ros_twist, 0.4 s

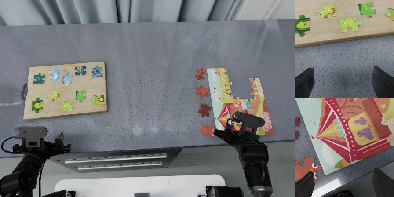R 202 -339 85, 50 -19 -85, -36 -93 0, 61. L 206 306 104, 72 0 -69, -2 -100 -2, 69. Camera -1 4 859, 41 -4 -91, -3 -100 3

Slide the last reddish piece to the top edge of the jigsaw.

right_twist: {linear: {x: -0.018, y: -0.054, z: 0.003}, angular: {x: -0.03, y: -0.11, z: 0.04}}
right_gripper: {position: 0.061}
left_twist: {linear: {x: 0.000, y: 0.001, z: 0.000}, angular: {x: 0.00, y: 0.01, z: 0.01}}
left_gripper: {position: 0.070}
